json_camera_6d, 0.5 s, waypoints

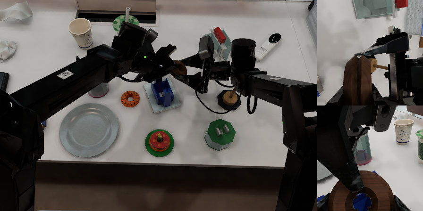R 65 -107 752, -98 -6 19, 17 -77 62, 64. L 41 -109 738, 74 2 67, 61 -42 -67, 26. Camera 737, 2 -47 -88
{"right": {"position": [0.065, -0.107, 0.752], "rotation": [-0.110, -0.641, -0.760, 0.167, -0.766, 0.621], "gripper": 0.064}, "left": {"position": [0.041, -0.109, 0.738], "rotation": [-0.267, -0.907, 0.326, 0.612, -0.421, -0.669], "gripper": 0.026}}

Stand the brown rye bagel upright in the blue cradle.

{"right": {"position": [0.081, -0.106, 0.748], "rotation": [-0.111, -0.640, -0.760, 0.166, -0.766, 0.621], "gripper": 0.084}, "left": {"position": [0.041, -0.109, 0.738], "rotation": [-0.267, -0.906, 0.328, 0.611, -0.422, -0.669], "gripper": 0.021}}
